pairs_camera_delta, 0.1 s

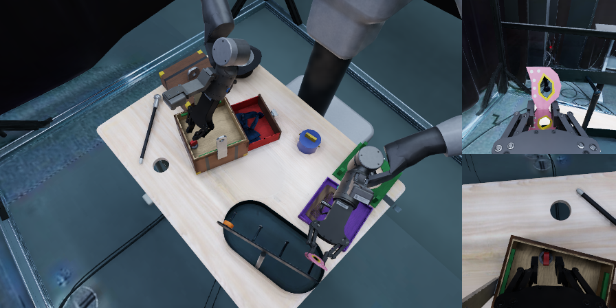R -105 -58 865, -43 67 61, -61 -71 36, 23. L 189 226 686, -54 78 -31, -84 -49 23, 22. Camera 879, 0 -45 -90

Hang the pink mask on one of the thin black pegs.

R: position x=+0 y=+0 z=+0 grip=-1 | L: position x=-5 y=+5 z=-3 rotation rx=+0.0 ry=-0.2 rz=+0.0 grip=-22
